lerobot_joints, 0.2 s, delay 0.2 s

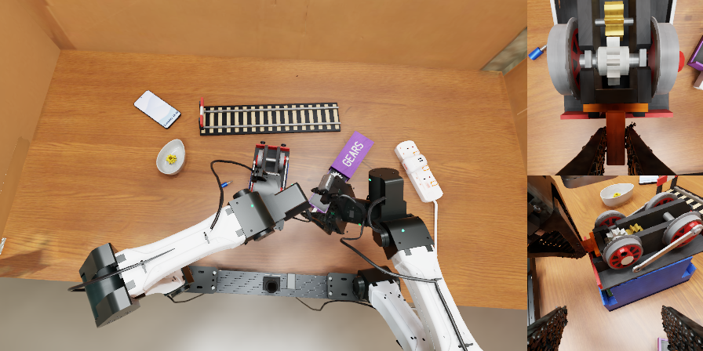R joints 13 51 37 -38 -47 -31, 194 -85 193, 25 80 -54, 90 -40 -18, 64. L joints -59 82 66 -63 -15 -52, 182 31 161, 33 -3 -94, -11 -99 0, 11. Camera 28 31 901, 31 1 -95, 5 -100 1
{"right_j1.pos": 12.8, "right_j2.pos": 50.7, "right_j3.pos": 37.5, "right_j4.pos": -38.2, "right_j5.pos": -47.0, "right_j6.pos": -31.4, "right_grip.pos": 69, "left_j1.pos": -59.1, "left_j2.pos": 81.9, "left_j3.pos": 66.2, "left_j4.pos": -62.5, "left_j5.pos": -15.4, "left_j6.pos": -51.8, "left_grip.pos": 12}

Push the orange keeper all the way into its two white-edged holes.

{"right_j1.pos": 3.7, "right_j2.pos": 56.6, "right_j3.pos": 37.9, "right_j4.pos": -40.4, "right_j5.pos": -45.1, "right_j6.pos": -34.2, "right_grip.pos": 100, "left_j1.pos": -58.6, "left_j2.pos": 82.2, "left_j3.pos": 65.3, "left_j4.pos": -61.1, "left_j5.pos": -15.7, "left_j6.pos": -51.2, "left_grip.pos": 36}
